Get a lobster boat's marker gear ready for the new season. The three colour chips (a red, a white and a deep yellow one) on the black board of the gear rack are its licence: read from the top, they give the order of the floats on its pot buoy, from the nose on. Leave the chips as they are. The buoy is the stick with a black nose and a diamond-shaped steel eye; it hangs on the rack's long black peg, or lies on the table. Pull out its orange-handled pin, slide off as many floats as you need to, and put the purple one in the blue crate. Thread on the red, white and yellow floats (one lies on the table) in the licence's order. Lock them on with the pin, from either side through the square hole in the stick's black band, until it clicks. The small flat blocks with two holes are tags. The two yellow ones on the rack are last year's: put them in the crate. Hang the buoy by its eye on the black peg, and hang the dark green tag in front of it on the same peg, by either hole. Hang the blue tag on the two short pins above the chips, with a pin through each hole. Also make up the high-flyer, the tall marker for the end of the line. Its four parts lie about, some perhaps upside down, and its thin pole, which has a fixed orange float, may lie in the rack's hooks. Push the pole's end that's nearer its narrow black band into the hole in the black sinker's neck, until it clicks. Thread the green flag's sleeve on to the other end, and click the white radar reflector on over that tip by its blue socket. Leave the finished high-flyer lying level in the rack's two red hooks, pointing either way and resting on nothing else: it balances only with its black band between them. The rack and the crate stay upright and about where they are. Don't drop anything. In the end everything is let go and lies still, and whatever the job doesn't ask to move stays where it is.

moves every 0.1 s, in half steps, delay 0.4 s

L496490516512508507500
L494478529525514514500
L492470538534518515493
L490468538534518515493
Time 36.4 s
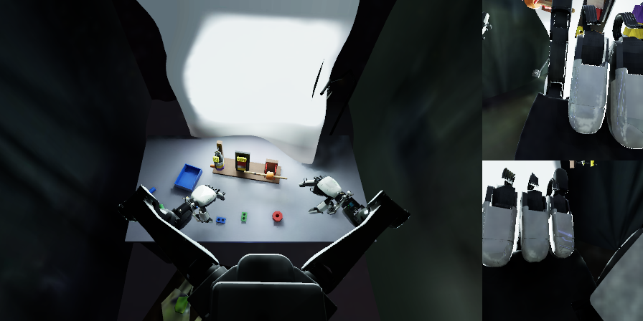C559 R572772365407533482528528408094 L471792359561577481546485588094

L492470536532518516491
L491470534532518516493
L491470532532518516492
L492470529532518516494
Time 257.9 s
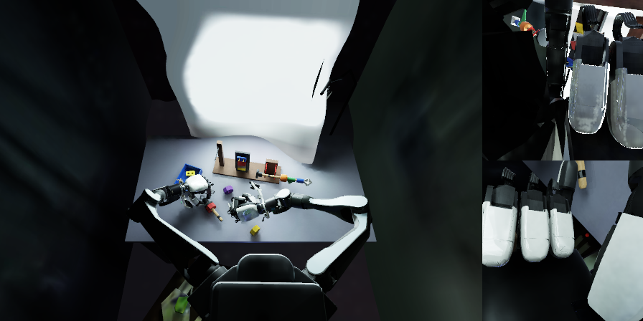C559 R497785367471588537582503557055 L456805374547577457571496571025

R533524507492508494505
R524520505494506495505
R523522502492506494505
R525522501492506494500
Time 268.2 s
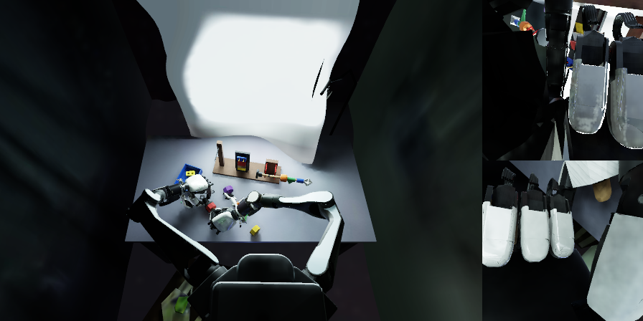C559 R473804356487598515574500567044 L456805374547577457570496571024

R490500507
R490500507
R490500507
R490500507
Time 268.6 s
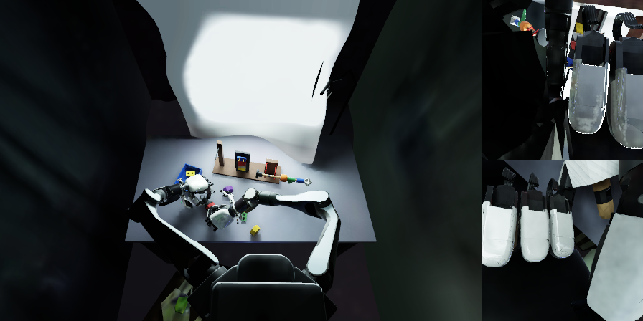C559 R470804359487598515574500567044 L456805374547577457570496571024

R493500504
hold
R498500499500500500520
R498500499500500500520
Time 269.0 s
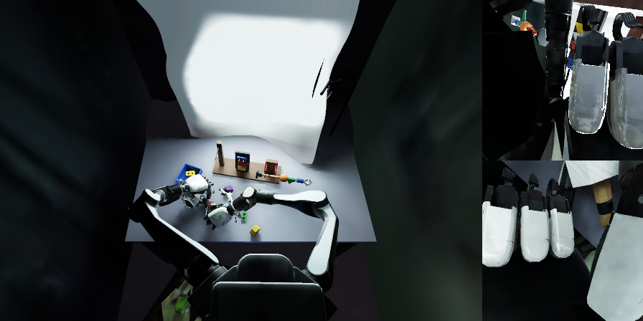C559 R468804361487598515574500567044 L456805374547577457571496571024

R498500501500500500510
R499498496498498501508
R501498496498498501506
R499498498500500500506
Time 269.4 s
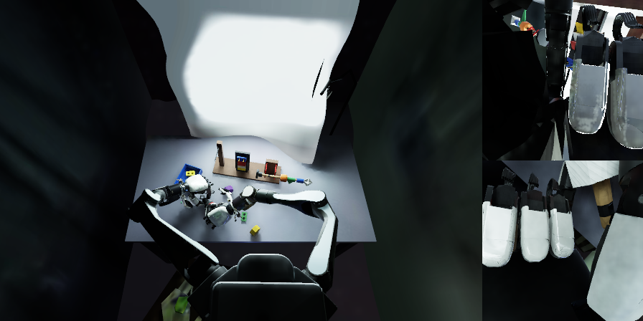C559 R468804362487598515574500567047 L456805374547577457571496571024

R499498498500500500505
R500500500500500500505
R500500500500500500505
R500500500500500500505
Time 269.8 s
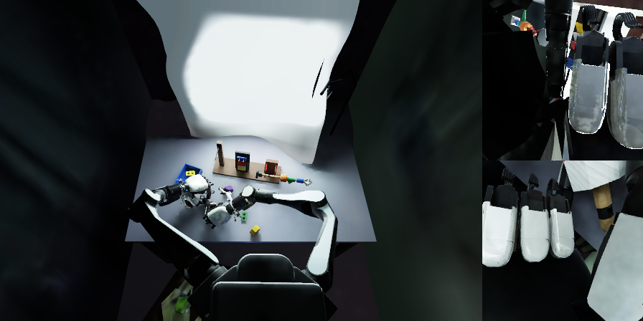C559 R468805362487598515574499567052 L456805374547577457571496571024

hold
R505474496
R508450491
R516440491
R527448494
R547466490502498499505
R559476487503498497505
R569490480501496496505
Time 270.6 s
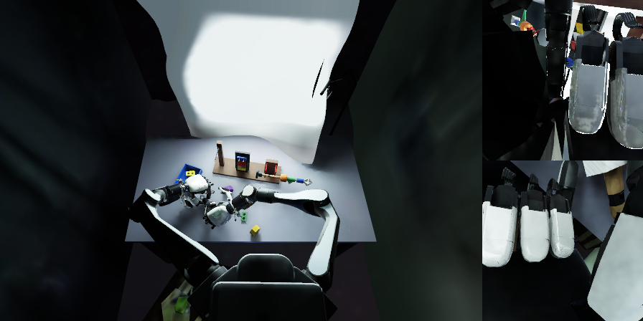C559 R468799360487598514574500568053 L456805374547577457571496571024

R571500473499494496505
R567504472498496494505
R570512469498496492505
R572514467498494492505
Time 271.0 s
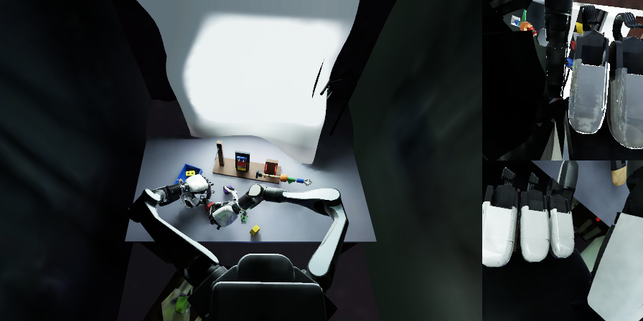C559 R476792357487598515573499569053 L456805374547577457571496571024

R575518466496494493505
R548510480496498495505
R552506485496502495505
R561502482498502494505
